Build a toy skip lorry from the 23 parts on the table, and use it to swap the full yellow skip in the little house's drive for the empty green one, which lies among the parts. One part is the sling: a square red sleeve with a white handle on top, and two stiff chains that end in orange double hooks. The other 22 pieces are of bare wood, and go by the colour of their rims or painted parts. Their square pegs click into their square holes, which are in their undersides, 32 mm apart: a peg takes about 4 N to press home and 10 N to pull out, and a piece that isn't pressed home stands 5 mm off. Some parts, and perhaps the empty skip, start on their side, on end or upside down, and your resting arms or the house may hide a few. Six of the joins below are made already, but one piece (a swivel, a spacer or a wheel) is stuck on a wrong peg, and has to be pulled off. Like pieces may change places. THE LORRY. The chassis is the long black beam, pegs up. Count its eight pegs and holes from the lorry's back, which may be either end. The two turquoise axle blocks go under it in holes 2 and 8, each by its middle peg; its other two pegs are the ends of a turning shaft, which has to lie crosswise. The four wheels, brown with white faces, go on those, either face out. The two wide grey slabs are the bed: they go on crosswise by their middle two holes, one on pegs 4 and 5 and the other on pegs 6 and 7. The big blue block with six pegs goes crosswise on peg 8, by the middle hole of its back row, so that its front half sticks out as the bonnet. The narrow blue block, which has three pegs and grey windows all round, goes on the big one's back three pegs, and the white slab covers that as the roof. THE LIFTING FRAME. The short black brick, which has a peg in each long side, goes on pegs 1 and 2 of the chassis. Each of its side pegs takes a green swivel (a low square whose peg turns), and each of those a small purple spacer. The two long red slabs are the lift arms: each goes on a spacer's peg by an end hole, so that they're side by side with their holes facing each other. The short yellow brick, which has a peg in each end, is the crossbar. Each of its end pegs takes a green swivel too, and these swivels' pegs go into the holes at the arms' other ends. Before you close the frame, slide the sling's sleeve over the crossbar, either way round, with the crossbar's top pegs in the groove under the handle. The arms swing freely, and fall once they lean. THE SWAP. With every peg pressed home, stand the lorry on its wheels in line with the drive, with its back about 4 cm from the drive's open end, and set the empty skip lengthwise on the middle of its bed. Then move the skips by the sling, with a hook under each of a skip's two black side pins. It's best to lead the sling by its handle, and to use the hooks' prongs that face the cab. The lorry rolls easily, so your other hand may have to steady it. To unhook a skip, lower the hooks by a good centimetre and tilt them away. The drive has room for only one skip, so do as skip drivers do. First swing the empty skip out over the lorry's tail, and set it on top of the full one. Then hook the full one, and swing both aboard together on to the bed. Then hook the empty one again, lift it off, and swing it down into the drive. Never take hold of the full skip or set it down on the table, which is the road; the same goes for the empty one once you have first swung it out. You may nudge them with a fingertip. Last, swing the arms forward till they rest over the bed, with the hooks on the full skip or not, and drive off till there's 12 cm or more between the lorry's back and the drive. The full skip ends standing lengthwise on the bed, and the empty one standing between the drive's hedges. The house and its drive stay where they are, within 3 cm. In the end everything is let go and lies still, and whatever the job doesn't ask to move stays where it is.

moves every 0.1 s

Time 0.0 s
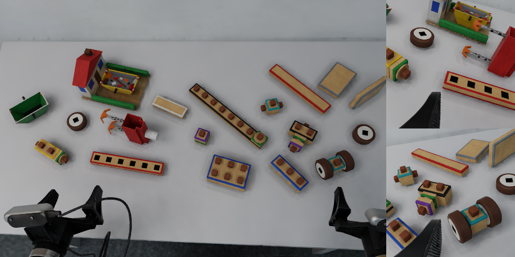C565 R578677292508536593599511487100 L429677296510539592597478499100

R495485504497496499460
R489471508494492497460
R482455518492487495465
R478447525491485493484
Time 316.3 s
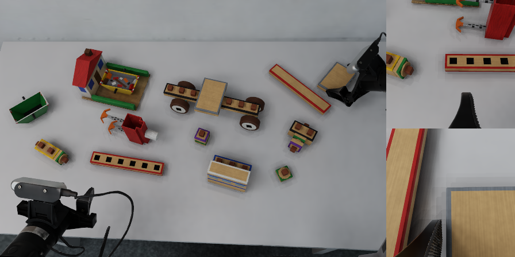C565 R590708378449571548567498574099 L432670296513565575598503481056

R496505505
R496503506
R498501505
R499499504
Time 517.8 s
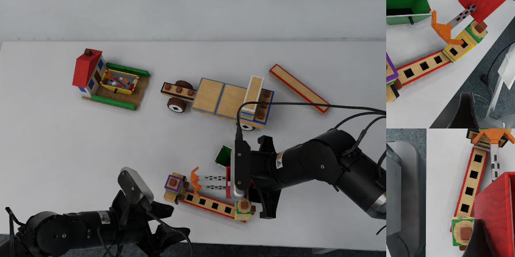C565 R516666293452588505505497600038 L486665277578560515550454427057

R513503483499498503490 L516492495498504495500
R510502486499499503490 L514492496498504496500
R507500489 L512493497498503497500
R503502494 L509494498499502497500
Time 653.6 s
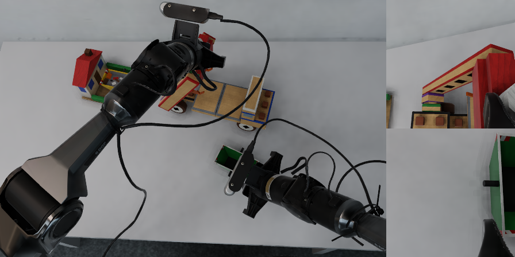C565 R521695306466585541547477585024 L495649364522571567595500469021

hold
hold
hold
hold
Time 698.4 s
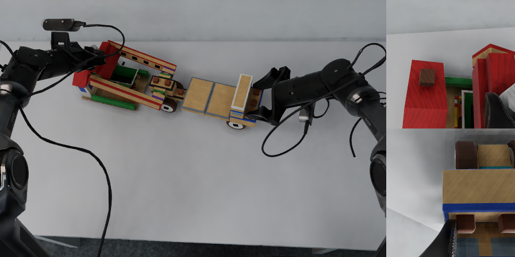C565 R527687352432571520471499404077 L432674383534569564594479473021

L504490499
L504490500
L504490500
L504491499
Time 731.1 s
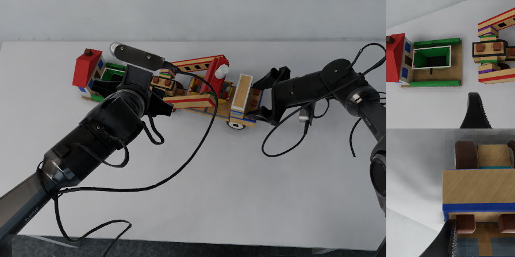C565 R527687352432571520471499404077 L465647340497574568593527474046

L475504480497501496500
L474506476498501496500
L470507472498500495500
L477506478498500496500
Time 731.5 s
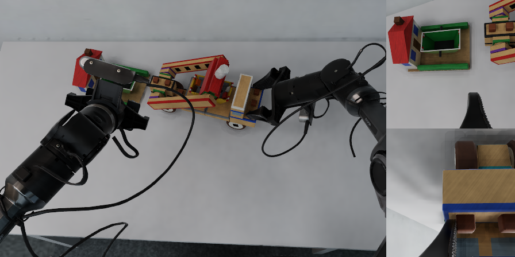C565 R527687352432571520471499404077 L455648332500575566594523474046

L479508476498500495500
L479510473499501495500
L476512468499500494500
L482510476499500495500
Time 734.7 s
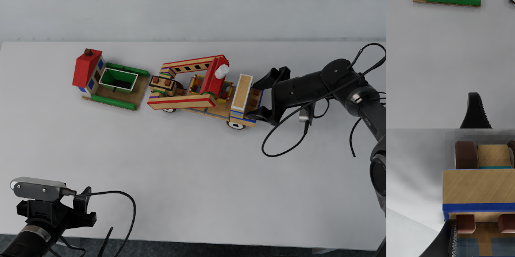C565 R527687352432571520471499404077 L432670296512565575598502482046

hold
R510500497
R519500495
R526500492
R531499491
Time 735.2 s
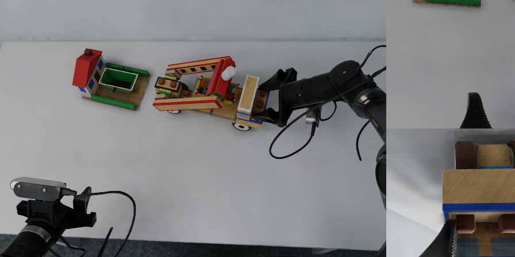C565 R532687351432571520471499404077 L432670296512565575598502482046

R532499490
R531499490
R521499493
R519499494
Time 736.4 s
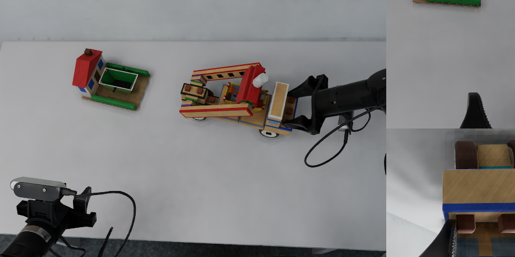C565 R548687346432571519472499404077 L432670296512565575598502482046

R511498496
R508498497
R506498497
R503498498
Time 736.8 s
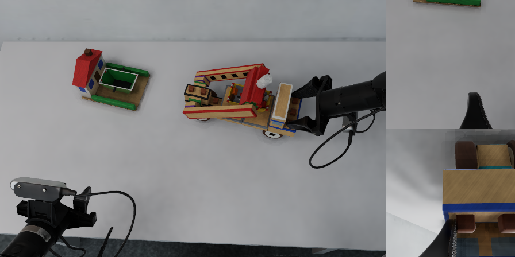C565 R550687345432571519472499404077 L432670296512565575598502482046

R503498498
R502498498
R502498498
R502498499
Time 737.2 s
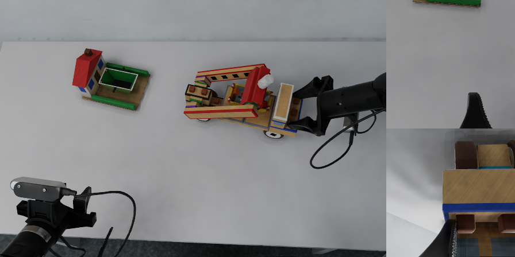C565 R551687345432571520471499404077 L432670296512565575598502482046

R501498499
R499498499
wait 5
R500500500
R500501500
R500501500500500500524
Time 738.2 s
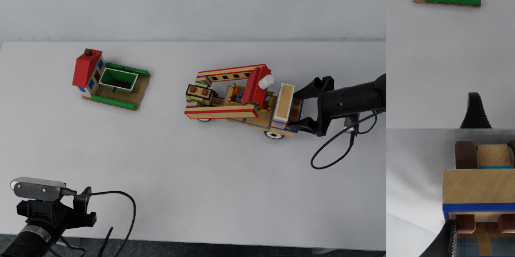C565 R551687345432571519471499404079 L432670296512565575598502482046

R500501500500500500524
R500501500500500500519
R502505502
R502506503
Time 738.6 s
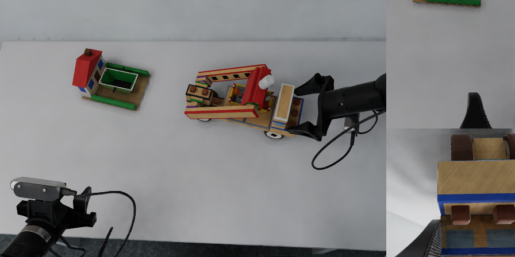C565 R550685344431570519472499404099 L432670296512565575598502482046

R502506503
R502506503
R508499501
R513492499
R514486492504497496500
R511480484508492492500
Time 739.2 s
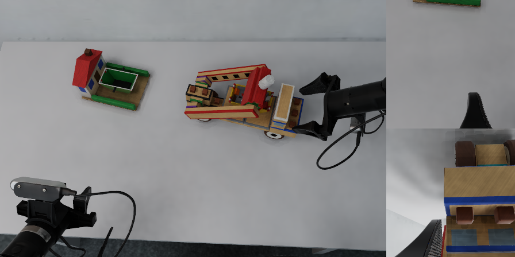C565 R554683344433571521471501404099 L432670296512565575598502482046

R505480478512487489500
R502484473514485487500
R500488472514483486500
R500490473515483485500
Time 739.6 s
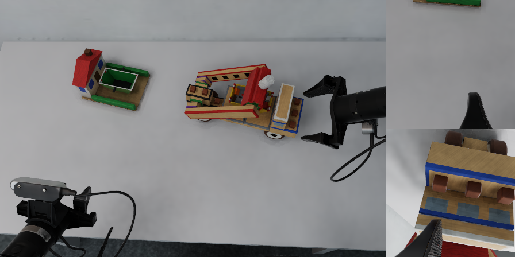C565 R555677336439577521487517402099 L432670296512565575598502482046

R501491475516483484500
R502492476516484484500
R503492477517484484500
R504493477517484484500
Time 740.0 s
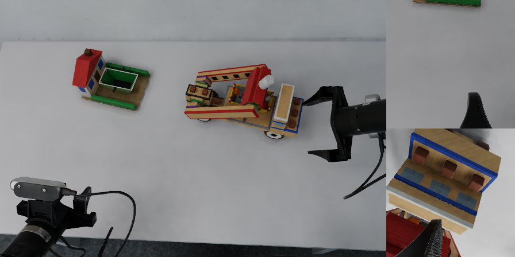C565 R555674327448582525507533406099 L432670296512565575598502482046

R504493478516483484500
R505494479516483484500
R506494479516483484500
R507495479516484484500
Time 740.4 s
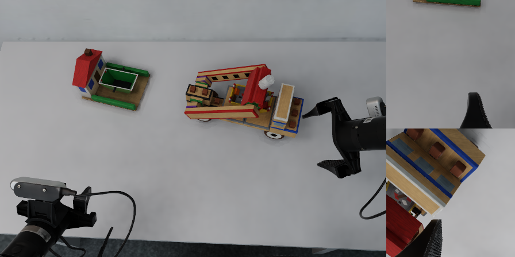C565 R556672320457585530529544415099 L432670296512565575598502482046

R507495480516484484500
R507496481516483484500
R508496482516483483500
R508497482516483483500
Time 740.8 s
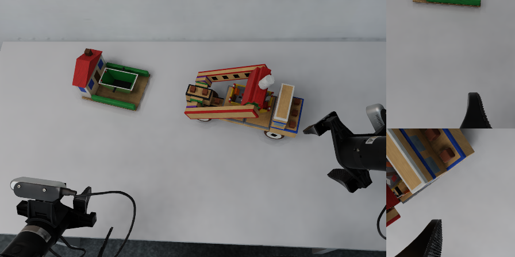C565 R557670312465586536550550430099 L432670296512565575598502482046

R509497483517484483500
R510497484516484483500
R510498485516484483500
R510498486516484482500
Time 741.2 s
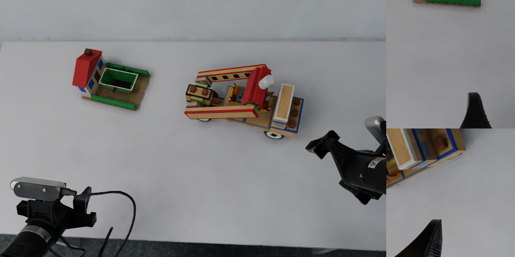C565 R559670306473585544569549447099 L432670296512565575598502482046

R510498486516484482500
R510498487516484482500
R510498488516484482500
R510499489516484482500
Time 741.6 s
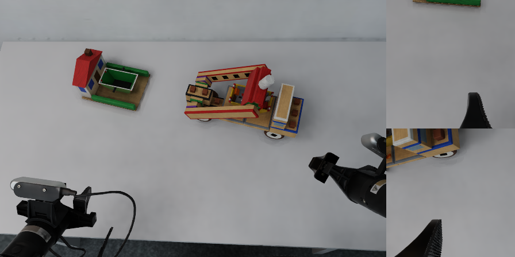C565 R562670300480582553585542467099 L432670296512565575598502482046

R511499490516484481500
R511499491516485481500
R510498492517485481500
R510499493516486482500
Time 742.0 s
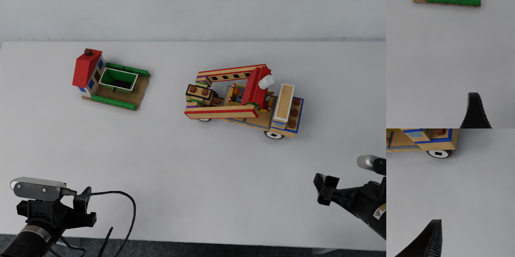C565 R565670295486576563595528487099 L432670296512565575598502482046

R507498497512490486500
R506498498511491487500
R507498498511491488500
R507498498511491488500
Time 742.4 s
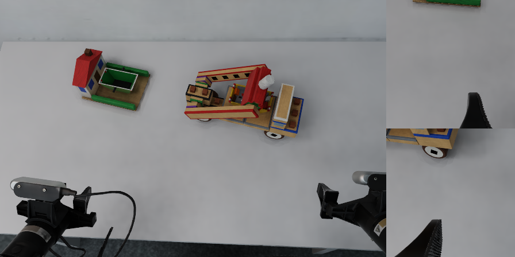C565 R567671293489572569599515499099 L432670296512565575598502482046

R507498498512490487500
R506498498512490486500
R506498499511492487500
R505497501508495491500
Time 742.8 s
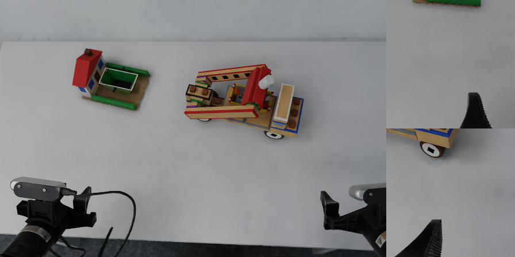C565 R569672291491567574600503509099 L432670296512565575598502482046

R503496502506497494500
R501495503504498497500
R500495503504498497500
R500495503504498498500
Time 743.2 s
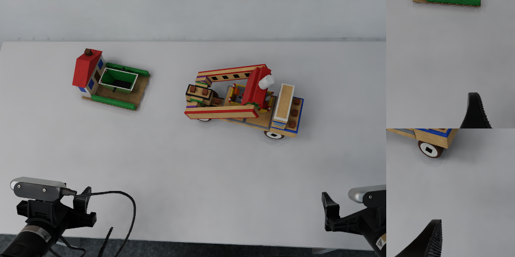C565 R569672291492565575599501510099 L432670296512565575598502482046

R500495503504498498500
R500497502503499498500
R500498501
hold
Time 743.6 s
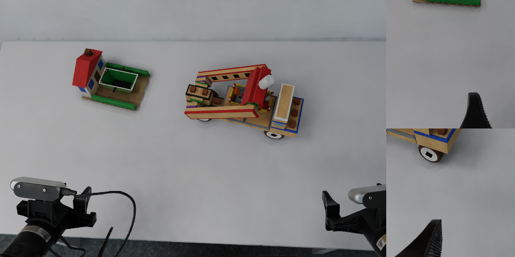C565 R569671292492564577599499511099 L432670296512565575598502482046

hold
hold
hold
hold
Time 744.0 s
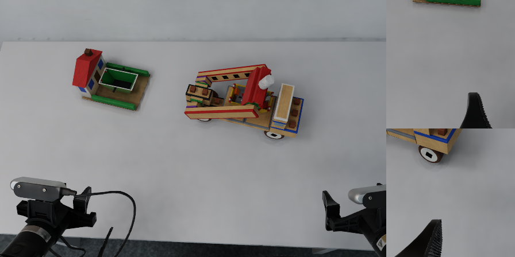C565 R569671292492563577599499511099 L432670296512565575598502482046

hold
hold
hold
hold
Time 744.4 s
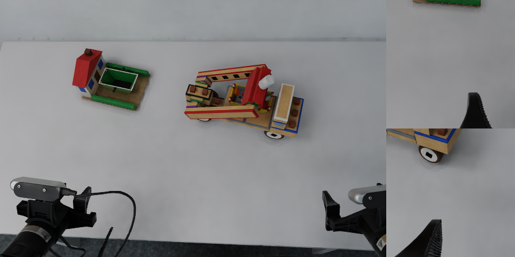C565 R569671292492563577599499511099 L432670296512565575598502482046

hold
hold
hold
hold
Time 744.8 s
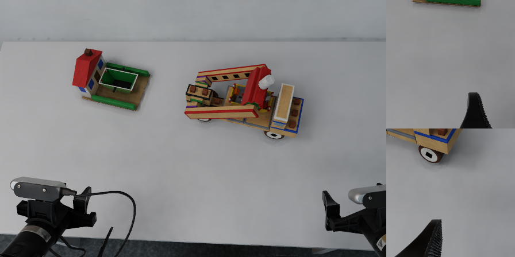C565 R569671292492563577599499511099 L432670296512565575598502482046

done
